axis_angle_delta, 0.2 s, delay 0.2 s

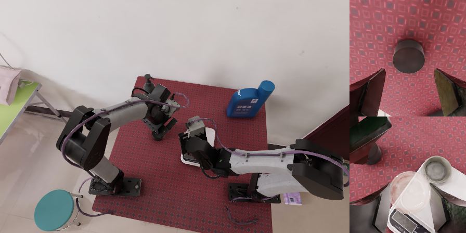R 198 -8 95, 81 39 -44, 42 -91 -2, 55. L 243 127 62, 19 -20 -96, -70 -72 1, 77. Camera -141 32 864, 49 2 -87, 5 -100 0

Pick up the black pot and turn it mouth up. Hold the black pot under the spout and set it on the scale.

right position: 0.0 -1.7 -0.6; rotation: -0.06 -0.16 -0.99 4.6; gripper: 4.0
left position: 0.4 -0.3 -0.4; rotation: -0.18 -0.65 0.74 2.4; gripper: 7.6
